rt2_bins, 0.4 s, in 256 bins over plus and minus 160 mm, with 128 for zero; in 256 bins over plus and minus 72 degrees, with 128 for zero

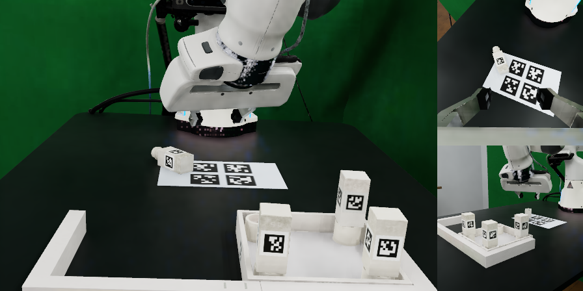R 334 -33 113, -55 -19 -81, -33 94 0, 58. Camera 1087 -109 289, -95 10 -28, 9 99 5

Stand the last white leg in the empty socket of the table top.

0 111 117 116 126 134 141 67
